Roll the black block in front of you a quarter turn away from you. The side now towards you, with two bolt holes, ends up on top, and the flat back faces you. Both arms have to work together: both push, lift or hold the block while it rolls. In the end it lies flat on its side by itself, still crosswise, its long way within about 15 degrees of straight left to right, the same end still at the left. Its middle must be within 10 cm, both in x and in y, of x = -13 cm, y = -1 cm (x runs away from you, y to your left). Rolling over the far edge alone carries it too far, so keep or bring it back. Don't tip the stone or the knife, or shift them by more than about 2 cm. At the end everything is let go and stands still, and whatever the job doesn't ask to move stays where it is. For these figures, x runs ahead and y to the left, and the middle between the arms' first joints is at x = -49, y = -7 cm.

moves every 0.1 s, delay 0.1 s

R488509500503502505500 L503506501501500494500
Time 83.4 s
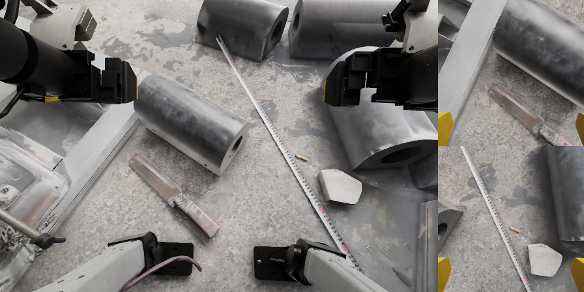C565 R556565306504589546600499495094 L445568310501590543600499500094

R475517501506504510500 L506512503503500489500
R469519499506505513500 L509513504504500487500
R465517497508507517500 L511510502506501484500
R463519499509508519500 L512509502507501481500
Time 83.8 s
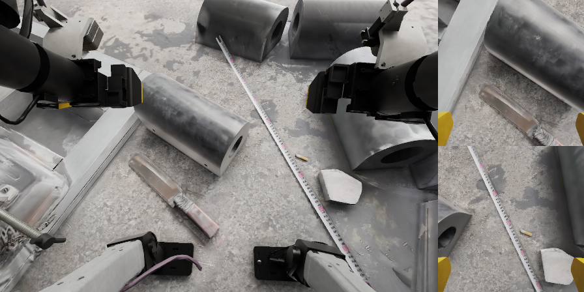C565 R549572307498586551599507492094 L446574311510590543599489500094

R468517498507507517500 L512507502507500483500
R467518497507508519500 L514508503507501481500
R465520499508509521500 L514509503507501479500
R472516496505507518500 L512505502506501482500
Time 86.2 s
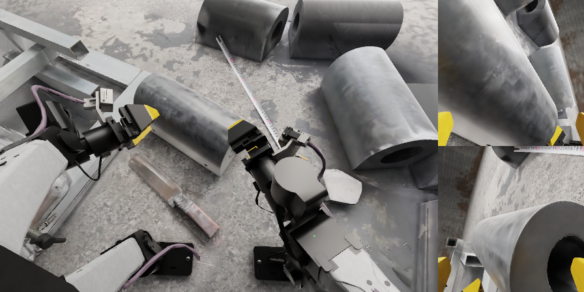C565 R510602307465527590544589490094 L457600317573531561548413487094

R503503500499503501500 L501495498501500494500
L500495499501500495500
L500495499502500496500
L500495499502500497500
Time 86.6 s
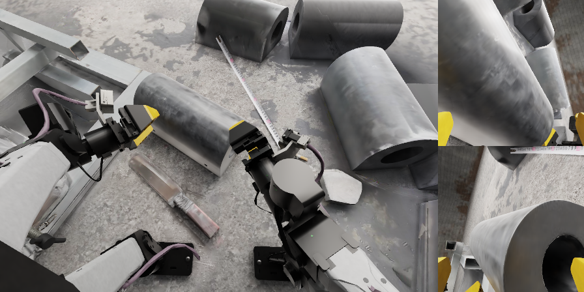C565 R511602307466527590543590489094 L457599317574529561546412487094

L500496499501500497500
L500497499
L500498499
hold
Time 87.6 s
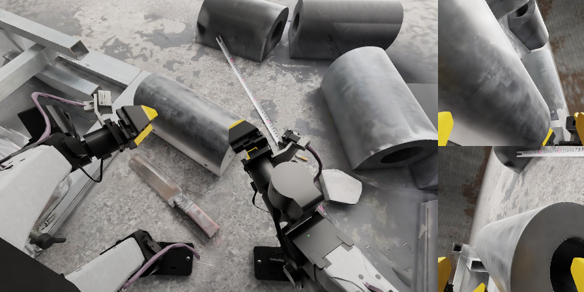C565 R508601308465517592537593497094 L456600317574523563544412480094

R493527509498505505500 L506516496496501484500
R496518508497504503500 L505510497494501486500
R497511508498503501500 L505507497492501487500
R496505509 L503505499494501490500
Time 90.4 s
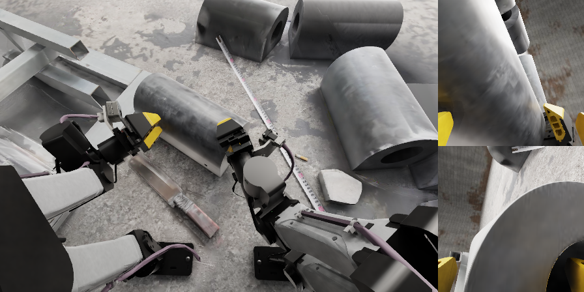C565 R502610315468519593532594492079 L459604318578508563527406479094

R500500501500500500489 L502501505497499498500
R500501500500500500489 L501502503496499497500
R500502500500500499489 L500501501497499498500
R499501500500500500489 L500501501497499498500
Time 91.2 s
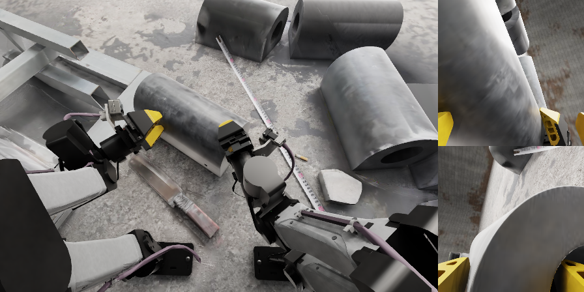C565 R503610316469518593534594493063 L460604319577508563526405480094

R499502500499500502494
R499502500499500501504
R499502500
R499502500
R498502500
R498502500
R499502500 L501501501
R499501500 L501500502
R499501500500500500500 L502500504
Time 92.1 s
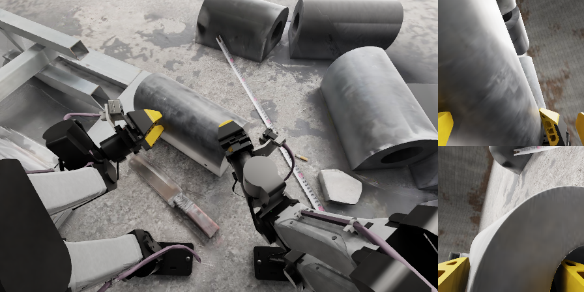C565 R503610316469518593534594493063 L460604319577508563525405481094

R500500500 L503500505
L503500504
L503501504
L503501504
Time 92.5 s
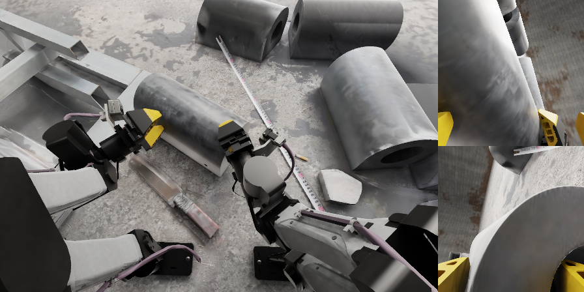C565 R503610316469518593534594493063 L460604319577507563524405482094

L503501504
L503501504
L503501504
L503501504
L503501504
L503501504
L503501504
L503501504
L503501504
L503501504
R503499502500502500500 L500500508503499505500
R507498504501505500500 L496500511505497508500
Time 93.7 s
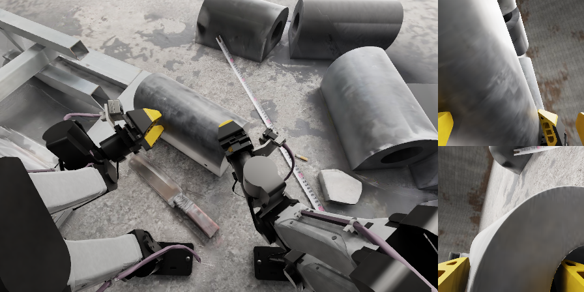C565 R503610316469518593534594493063 L459604319577507563524405482094

R513496507502508500500 L503498507506501506500
R519494510502512500500 L511497503506505504500
R523493512502514500500 L515496500505508502500
R526492514503516500500 L520495496505511501500
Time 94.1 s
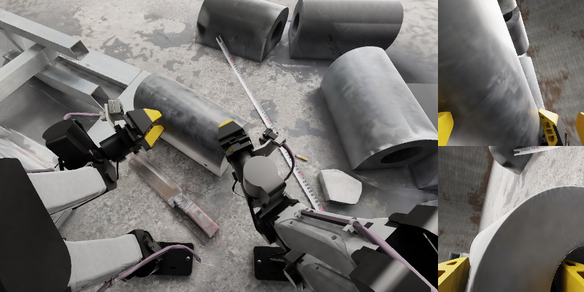C565 R503610316469518593534594493063 L460604319577508563524405482094

R529491515503518500500 L522495494505513501500
R531490516503519500500 L525494493505514500500
R533489517504521500500 L527493491505516500500
R535489517504522500500 L528493490504517499500
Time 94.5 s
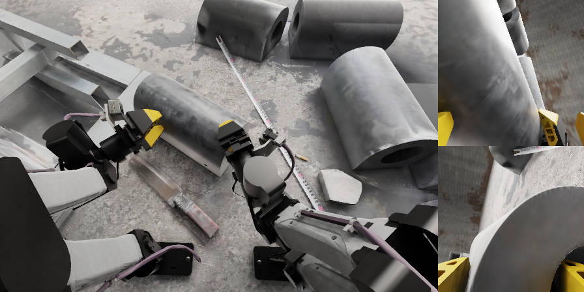C565 R503610316469518593534594493063 L460604319577507563524405481094

R536489518504521500500 L529493490504517499500
R537489520504520500500 L530493490504517499500
R538490521504519500500 L531493491504516499500
R539490522503518499500 L531493491504516500500
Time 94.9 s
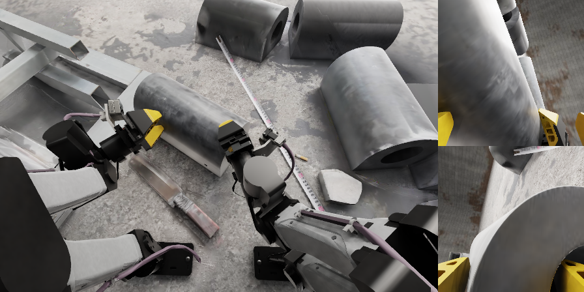C565 R503610316469518593534594493063 L460604319577507563525405481094

R500500500500500500500 L500500500500500500500
R500500500500500500500 L500500500
R502499498 L498500497
R501499498 L498500497
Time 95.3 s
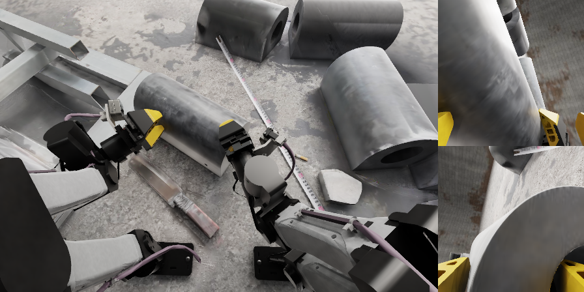C565 R503610316469518593533594493063 L460604319577508564525405481094

R505498500501504500500 L500498497502503501500
R509497503501506500500 L502494498505505503500
R512496504501508500500 L503492498507506503500
R516495506502510500500 L502485501512506505500
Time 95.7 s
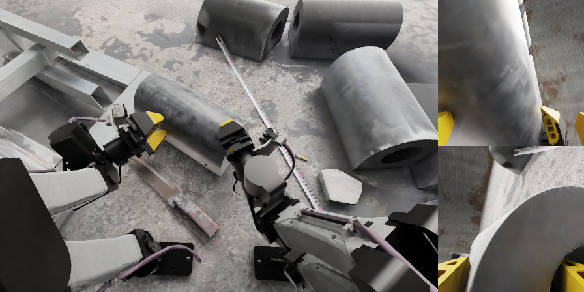C565 R503610316469518593533594493063 L461607318578510562521403488094

R525492511503516500500 L505480501515508506500
R535489515504522500500 L510477501517510506500
R538488517504523499500 L512476501517511507500
R543487520504524499500 L515475501517512507500
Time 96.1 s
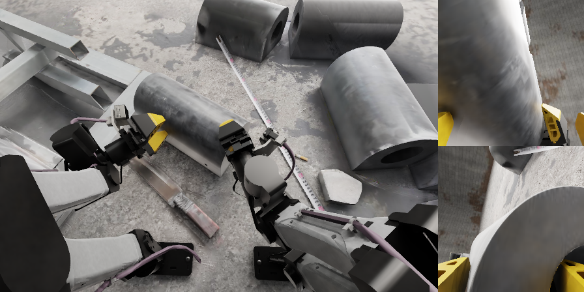C565 R503610316469518593533594493063 L461607317578509562521403487094

R544487522504522499500 L517474502517512507500
R544488524504520499500 L518475502517511507500
R544488525504519498500 L519476502516511507500
R542489525504517497500 L519476502515511506500
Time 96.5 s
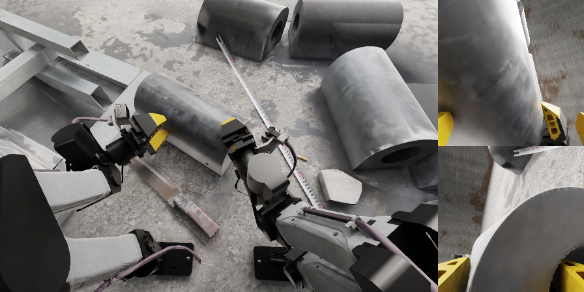C565 R505610318468518593531595492062 L463607318578509561522404486094

R540489524504516496500 L518476502516511506500
R538489523504514495500 L517476502516511506500
R536489523504513494500 L517476502515510506500
R535490523504512493500 L518476502515510507500
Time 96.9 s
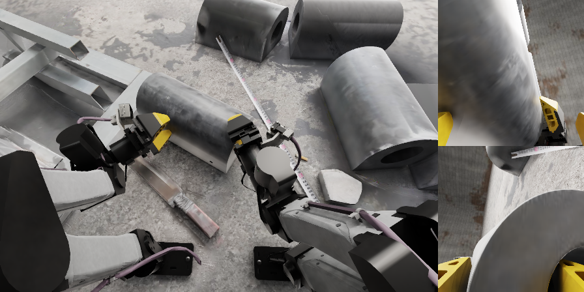C565 R507610320466518592528596491060 L464607318579508561522403485094

R534490523505512492500 L518476502515510507500
R500500500500500500505 L500500500500500500500
R500500500500500500500
R501499496 L496499499
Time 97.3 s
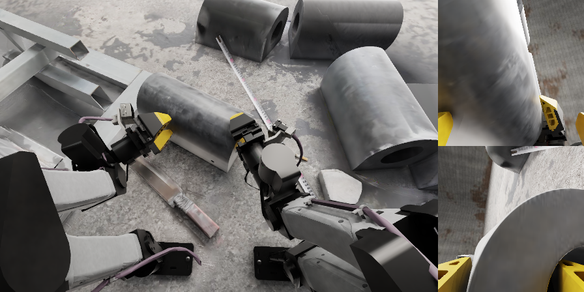C565 R508610320464519592527596491060 L465607318578509561522403486094

R501499497 L496498499
R502499497 L496498499
R502499497 L496494500505501502500
R502499497 L496493500505501503500
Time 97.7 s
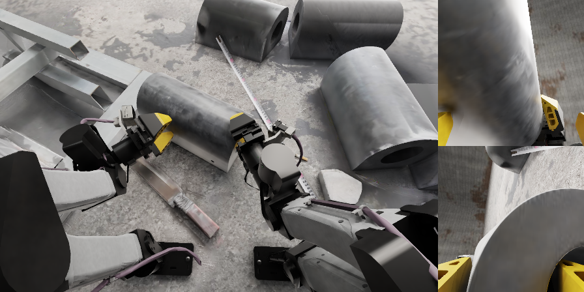C565 R508610320464519592527596491060 L465609318579509561520403490094

R507498502501505499500 L499492500507503503500
R513496506501508498500 L501487501510504504500
R518495509502511498500 L504485501511506504500
R523493512502514498500 L506486500509506503500
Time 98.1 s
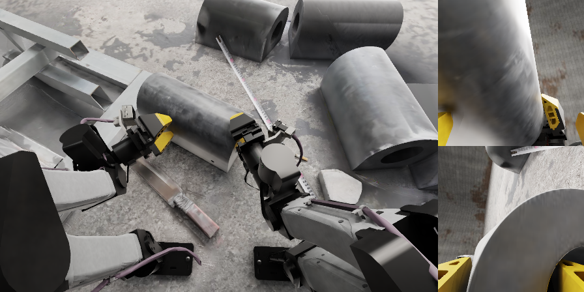C565 R508610320464519592527596491060 L465608318579509560521403487094

R527492514503517498500 L507486500510507503500
R530490516503519498500 L508485500510508504500
R533490519503519498500 L511484500511509504500
R536489521503520498500 L513482501512509504500
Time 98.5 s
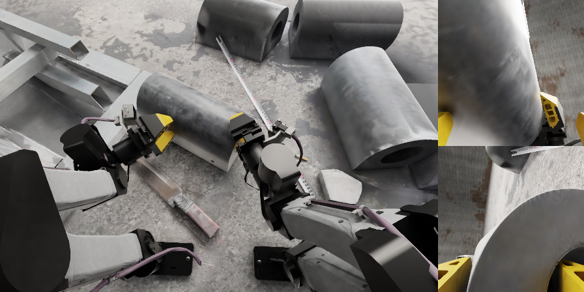C565 R508610320464519592527596491060 L466608317580509560521403486094

R537490523503518497500 L515483501511509504500
R537490525503517497500 L516483502510509504500
R537490527503515497500 L518483502510509504500
R538490528503515496500 L520483503510509504500
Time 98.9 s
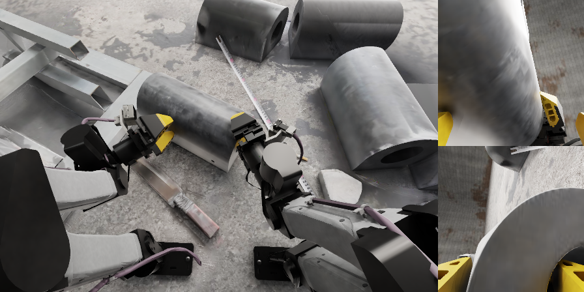C565 R508610321462519591524596490059 L466608318580508560521403486094

R538490529504514495500 L520483503510509504500
R500500500500500500500 L500500500500500500500
hold
R501500496500502499505 L496499498
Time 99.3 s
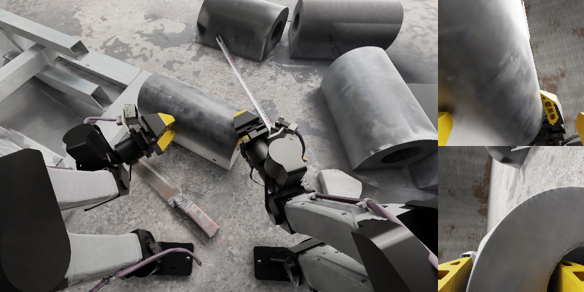C565 R509610322460519590523597490058 L467608318579509560521403486094

R502500497 L496499498
R502500497 L497497499
R502499497 L498494500504501502500
R502499497 L497494500504501501500
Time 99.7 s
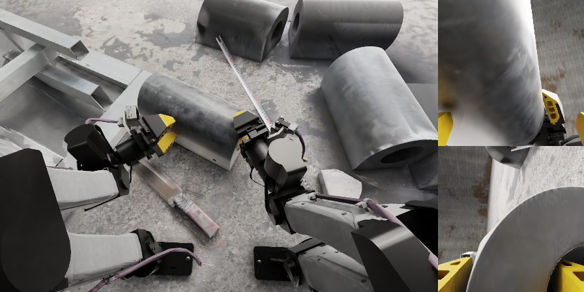C565 R509610322460519590523597490058 L467609317580510560520403489094

R502499497 L497494500505501502500
R502499497 L497494500504501502500
R502500497 L497495500503501501500
R502500497 L497493501504500501500
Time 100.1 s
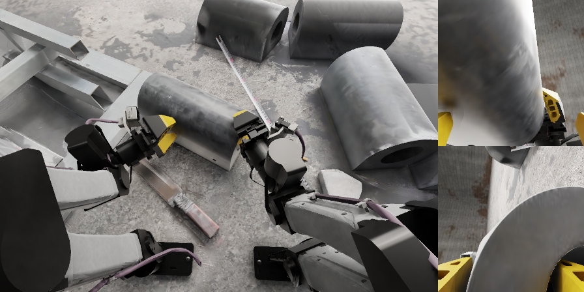C565 R509610322460519590523597490058 L467610317580510559520403489094

R502500497 L497493502504500502500
R502500497 L498496502
R502500497 L499497502
R502500497 L499497502
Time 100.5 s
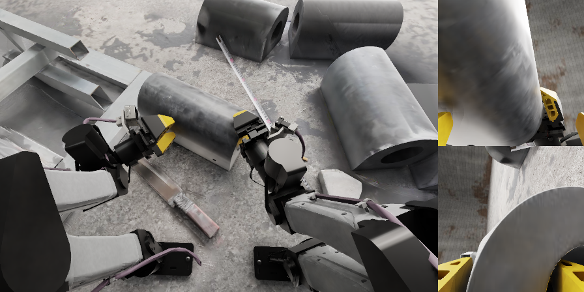C565 R509610322460519590523597490058 L467608317580509559521403486094

R502500497
R502500497
R508498502501506499500 L503497501502502501500
R515496507501510498500 L507495500504504501500
R526494515502515498500 L515492499506507502500
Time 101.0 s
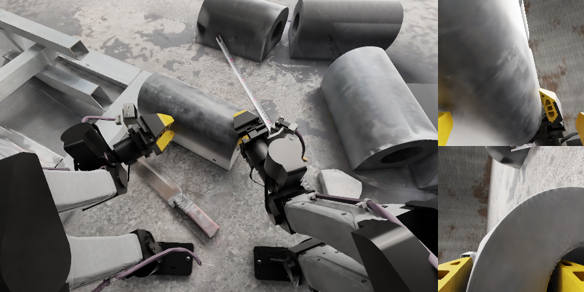C565 R509610322460519590523597490058 L466607318580508559522404483094

R537491523503520497500 L522491498507510502500
R536491526503516497500 L524494499504509501500
R537492529502512497500 L527495500503509500500
R537492533502509497500 L530495501503509501500
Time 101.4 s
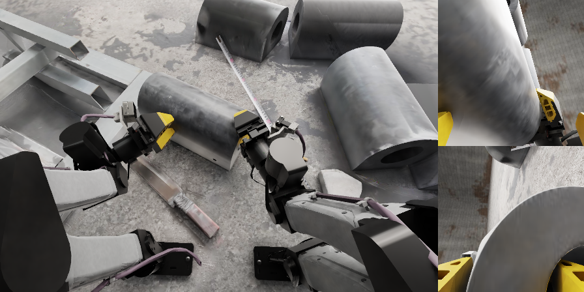C565 R509610322459519589522597490058 L467606318580507559523404481094

R500500500500500500500 L500500500500500500500
R500500500
R501501494500504498500 L495499498
R499500489500504498500 L496500498
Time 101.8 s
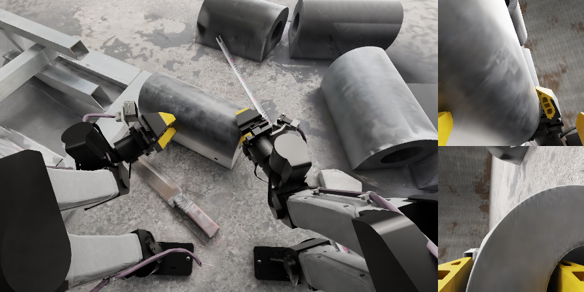C565 R510610323456519588520597489057 L467606318581507559523404481094

R499500490501504498500 L498500498
R500500491501503499500
R500501492
R500501492
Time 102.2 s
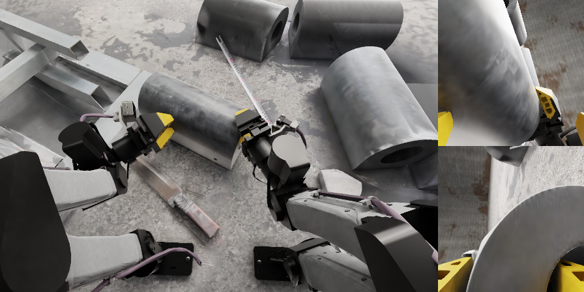C565 R509610323458520588521597489058 L467606318581507559523405480094

R500501492
R500501492501502499490 L489499499498498500500
R500501492 L479497500498497502500
R500501492 L471492506502497505500
R500501492 L470489512509498510500
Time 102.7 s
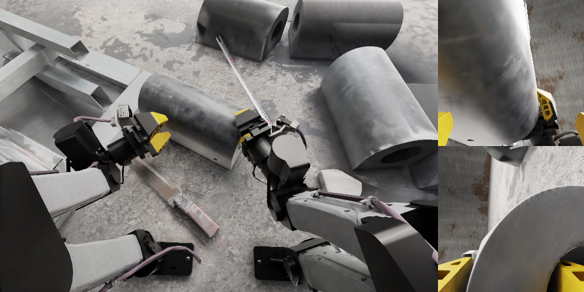C565 R509610323458520588521597489057 L461607317579511561518402494094

R500501492 L479491510512500511500
R500501492 L483495511512500510500
R500501492 L485500512508500507500
R500501492 L485503513503500503500
